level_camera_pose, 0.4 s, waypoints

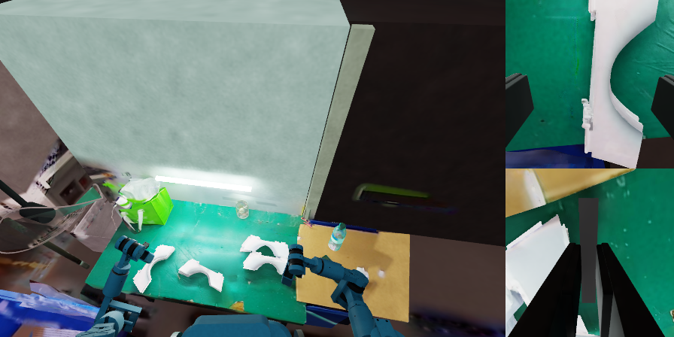R 165 1211 422, 1 100 0, -42 0 -91, 9. L -570 1184 516, -9 97 24, 90 18 -39, 72. Camera 1334, -1 72 69, 100 1 0
R541803356501600500458500409009 L358796379491597524590518461072

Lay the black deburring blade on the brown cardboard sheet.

R577804356500600500456500410000
